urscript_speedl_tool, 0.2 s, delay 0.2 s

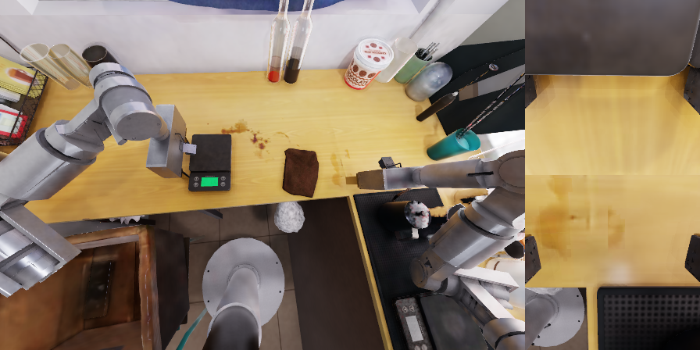R 343 497 157, -4 96 26, 100 1 10, 94. L -217 537 219, -1 100 0, 5 0 -100, 94. Camera 556, 5 95 32, 100 -5 0

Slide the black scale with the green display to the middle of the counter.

speedl(in_tool([0.000, 0.000, 0.000, 0.00, 0.00, 0.00]), a=5) # right
rq_move(0) # right
speedl(in_tool([0.058, 0.001, 0.000, 0.00, -0.02, -0.04]), a=5) # left
rq_move(0) # left
